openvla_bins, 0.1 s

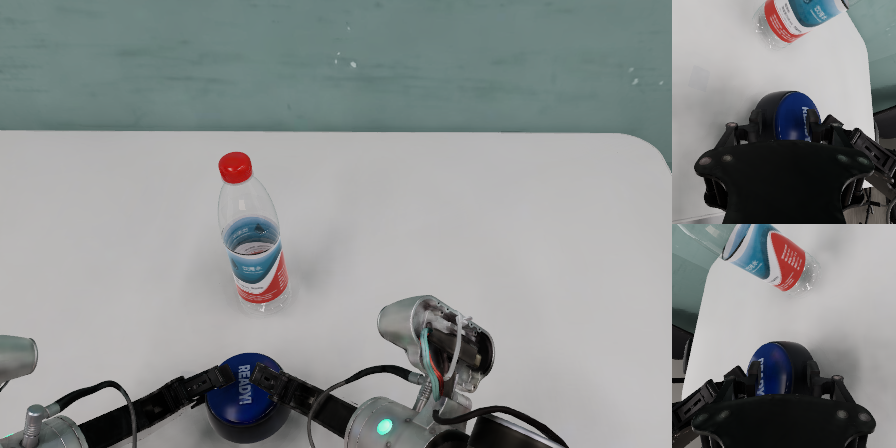R -50 154 538, -58 -4 81, 70 47 53, 42. L -127 158 539, 56 -11 82, 65 -55 -52, 42. Camera 578, -4 -69 -73

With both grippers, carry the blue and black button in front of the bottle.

128 134 134 128 128 128 156 128 134 134 127 128 128 158
